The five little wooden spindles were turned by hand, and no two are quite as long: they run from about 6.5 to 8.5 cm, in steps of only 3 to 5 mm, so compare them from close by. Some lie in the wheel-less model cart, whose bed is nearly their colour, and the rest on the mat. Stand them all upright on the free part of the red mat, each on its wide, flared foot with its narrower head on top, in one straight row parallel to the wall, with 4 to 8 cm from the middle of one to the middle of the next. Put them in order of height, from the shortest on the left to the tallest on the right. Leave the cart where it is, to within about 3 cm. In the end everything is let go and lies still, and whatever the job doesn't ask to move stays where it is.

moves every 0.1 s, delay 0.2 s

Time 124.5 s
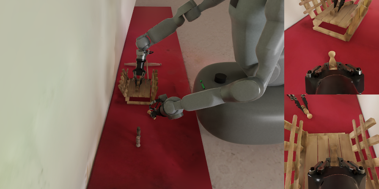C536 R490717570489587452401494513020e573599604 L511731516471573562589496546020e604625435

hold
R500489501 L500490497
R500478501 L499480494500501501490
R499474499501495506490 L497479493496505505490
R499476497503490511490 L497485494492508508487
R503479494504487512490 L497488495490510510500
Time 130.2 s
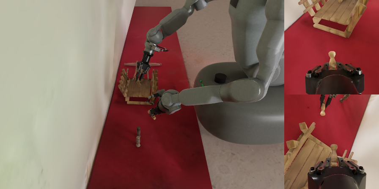C536 R491697558463583458426447459020e588589627 L511725511476581554593503537020e601622427

R505499488505491509490 L494490494492514512490
R505499488505491509490 L494491494492513512490
R505499487505491509490e506504501 L492492493491512512490
R505499487505491509490e505504500 L494493493491512512490
R504498486505491509490 L492493493490512512490
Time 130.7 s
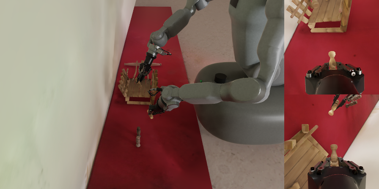C536 R492696551456580459445440442020e589589628 L508722505470583547595527513020e598618420

R503497486505491509490 L492494492490512511490
R504499485505491509490 L492494493490512511490
R504499485506492510490 L492496491489511512490
R504499485506492509490 L493497492488511511490
R506499484506491508490 L493497493488511510490
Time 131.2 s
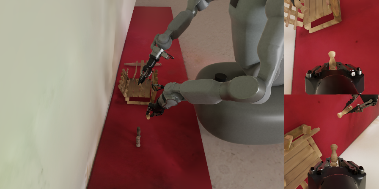C536 R492695545448575460466438429020e590590628 L503719499461584537587547486020e595614416

R504499488507491509490 L491496493488511510490
R503499490506492509490 L493497493488511510490
R503501492506492509490 L495498495487511510490
R503501492507492509490 L495499496487511509490
R503501492507492509490 L497499498487511508490
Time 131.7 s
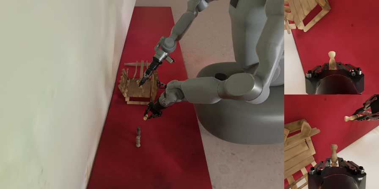C536 R494695540442571460488444418020e589590627 L499719494452584526572555458020e591611414

R503500492507492509490 L496499496486510508490
R503501493508492509490 L497500498486510508490
R503501492508493509490 L496500499486511507490
R502502492507493509490 L496500499486511507490
R503502492507493509490 L495500496485510507490e493500507
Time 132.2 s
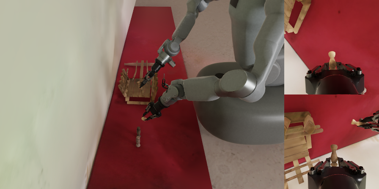C536 R494694536435566461509455411020e587591625 L496718491444581515554550432020e586609415

R502503494508493509490 L497502497485510506490e494501508
R501503494508493509490 L497502499486510506490
R500503495508493509490e500507495 L496502497485510507490
R501504495509494509490e501507495 L495502497484510507490
R501504497508494509490 L496503498484510506490
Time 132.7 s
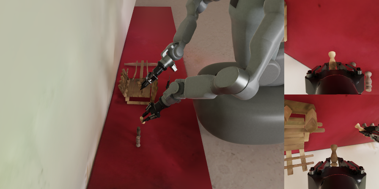C536 R494694532430559460528471408020e586593623 L493718488435576504534534412020e582609419

R502503495508493509490 L495503498485509507490
R501505499508494509490 L496503498485509507490
R500503498508494509490 L498504499484509507490
R500504499507495509490 L497502500486508507490e501508515
R500503498506495509490 L498503500487507507490e504509515
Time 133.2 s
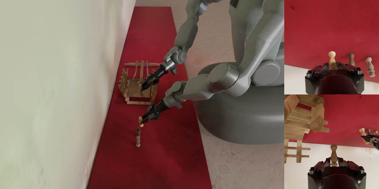C536 R494695531424552460541491409020e585595620 L491719486426567495516510402020e578609424

R502505499504497505490 L499505498492503504490
R502505499503499502490 L499506500497501501490
R500503498 L497505499
R500503497 L498505500
R500503499 L500503502
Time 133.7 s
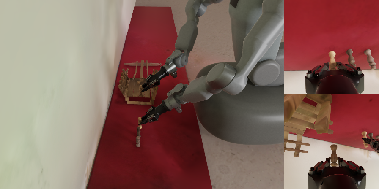C536 R494696529422548459546500411020e584596618 L489721485421561492509498400020e578612429

R501502501 L500501502
R501502502 L500500502
R501502502 L500500502
R501502501 L500500502
R501502501 L500500502
L501500502
hold
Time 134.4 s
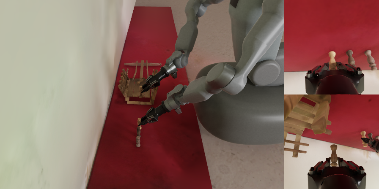C536 R494696529422548460546500411020e584597618 L489722485421561492509498400020e578612430

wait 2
L500502501
L500503501
L500504500
L500505498
L500505498
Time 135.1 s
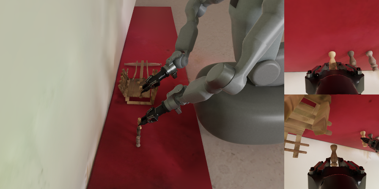C536 R494697529422548460546500411020e584597618 L489723486421561492509499400020e578612431

L500505499
L500500500
L500500500500500500490
hold
hold
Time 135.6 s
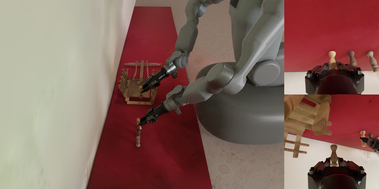C536 R494697529422548460546500411020e584597618 L489723486421561492510499400020e578613432

hold
hold
L500501500500500500531
L500501500500500500531
L500500499500500500526
L500500500500500500508
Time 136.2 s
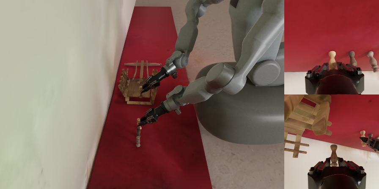C536 R494697529422548460546500411020e584597618 L489723486421561492510499400042e578613432

hold
hold
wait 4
L509491500
L518483500
L522476501
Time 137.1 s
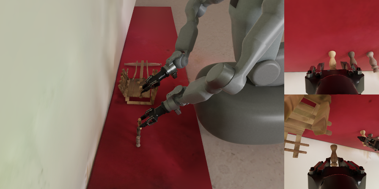C536 R494697529422548460546500411020e584597618 L490722486421561491510499401049e579612430

L521472502
R500501490 L514468498
R499502479 L509467494e507489473
R500505469 L504470485e509488470
R500507468 L504475479
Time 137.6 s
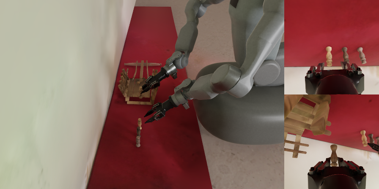C536 R494697526422548460546501411020e583598615 L498709483421561491510498400049e580607418

R500511469 L504479473
R499513470 L502480472
R499518474 L501482471
R499521478 L501484471
R499520484e505516479 L502486471
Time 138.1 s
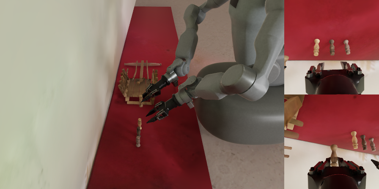C536 R494704511422548460546501411020e580605604 L500699469421561492510499400049e584599404

R498516488e506513483 L502487472
R496514493 L501489479
R496513494499500500490 L500491483
R497513494 L500492486e511493489
R497513495 L499493485e511493489
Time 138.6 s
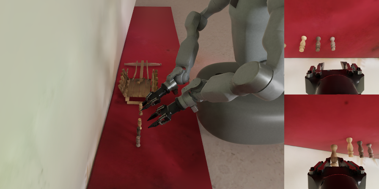C536 R493712505422548459546500411020e581611594 L502694456421561492510499400049e589592394

R497508496 L500496491
R498506498 L501496493
R498505499 L501496493
R498506499 L501497491
R498503498e507505497 L500498495
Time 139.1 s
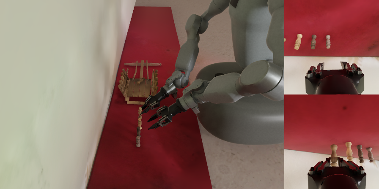C536 R493717504422548459546500411020e582614589 L502692450421561492510499400049e591589390

R498503499e507506497 L500498496
R498504500 L500497495
R497504500 L500497493
R498505498 L500497494
R498503499 L500498496
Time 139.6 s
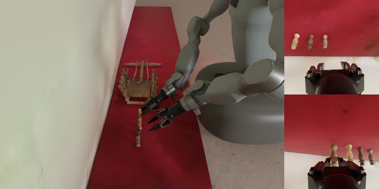C536 R492719503422548459546500411020e584616587 L502691447421561492510499400049e593587388

L500498499
hold
hold
hold
hold
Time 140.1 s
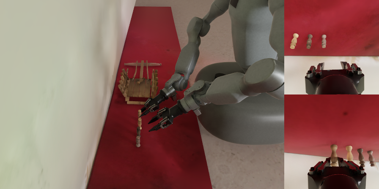C536 R492720503422548459546500411020e584616586 L502691447421561492510499400049e593586388

R500501499
R501502498
R501504498
R501505499
R501505500
R501505500
R500505500
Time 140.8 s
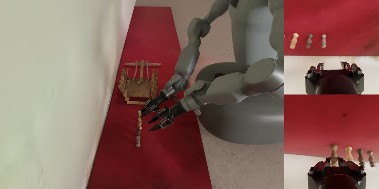C536 R492722503422548459546500411020e584617584 L502691447421561492510499400049e593586388

R501506500
R500500500500500500490
R500500500
hold
hold
